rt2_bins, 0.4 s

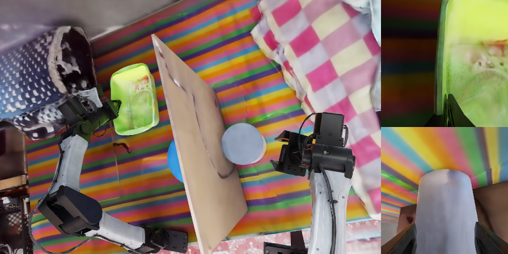R 327 -168 113, 11 60 -79, -98 20 2, 60. L 491 413 82, 61 -7 -79, 20 -95 24, 2. Camera 302 -193 871, 11 36 -93, 4 -93 -35

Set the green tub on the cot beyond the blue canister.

0 128 128 128 128 128 128 100 117 124 129 128 128 128 255
